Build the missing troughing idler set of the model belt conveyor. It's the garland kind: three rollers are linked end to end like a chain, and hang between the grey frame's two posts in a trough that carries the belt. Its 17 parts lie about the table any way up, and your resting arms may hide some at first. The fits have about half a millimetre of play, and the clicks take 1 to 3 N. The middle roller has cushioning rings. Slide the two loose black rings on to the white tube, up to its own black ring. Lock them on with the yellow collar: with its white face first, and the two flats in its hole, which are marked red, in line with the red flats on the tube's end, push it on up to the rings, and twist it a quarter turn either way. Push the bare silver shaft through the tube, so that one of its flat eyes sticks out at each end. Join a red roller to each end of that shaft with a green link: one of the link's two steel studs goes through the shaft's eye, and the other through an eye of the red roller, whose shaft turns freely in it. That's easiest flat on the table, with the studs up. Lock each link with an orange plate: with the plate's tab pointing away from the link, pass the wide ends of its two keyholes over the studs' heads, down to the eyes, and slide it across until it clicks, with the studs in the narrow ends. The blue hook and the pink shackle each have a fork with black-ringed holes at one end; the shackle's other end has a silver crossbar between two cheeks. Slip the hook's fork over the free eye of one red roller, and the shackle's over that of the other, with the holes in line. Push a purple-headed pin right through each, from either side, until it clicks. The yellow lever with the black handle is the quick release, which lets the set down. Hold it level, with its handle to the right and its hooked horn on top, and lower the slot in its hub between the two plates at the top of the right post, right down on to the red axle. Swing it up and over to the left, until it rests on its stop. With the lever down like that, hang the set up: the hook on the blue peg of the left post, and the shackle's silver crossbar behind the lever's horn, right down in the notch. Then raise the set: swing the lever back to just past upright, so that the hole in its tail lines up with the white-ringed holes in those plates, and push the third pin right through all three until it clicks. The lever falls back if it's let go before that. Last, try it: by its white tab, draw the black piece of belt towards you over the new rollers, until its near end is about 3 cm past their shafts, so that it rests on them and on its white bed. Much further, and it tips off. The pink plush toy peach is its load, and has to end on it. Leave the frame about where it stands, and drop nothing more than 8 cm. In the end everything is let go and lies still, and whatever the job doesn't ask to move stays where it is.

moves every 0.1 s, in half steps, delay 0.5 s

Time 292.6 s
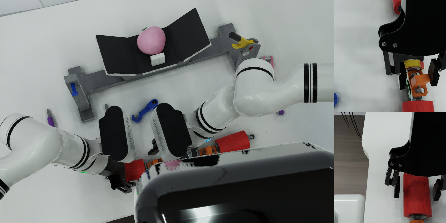C568 R494721308452587486471499596034e585633313 L481726304537593507519500402054e422640254

R498498490498498500467 L502500500500502500460
R497498491498498500481 L502500500500502500460
R497498491498498500483 L502500500500500500460
R499498492500498500483 L502500498500500500460
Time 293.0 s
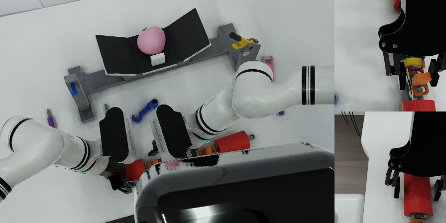C568 R494723308452587486471499596034e584634312 L481727304537593507519500402054e423640254

R499498492500498502483
R497498493
R499498494
R499498494
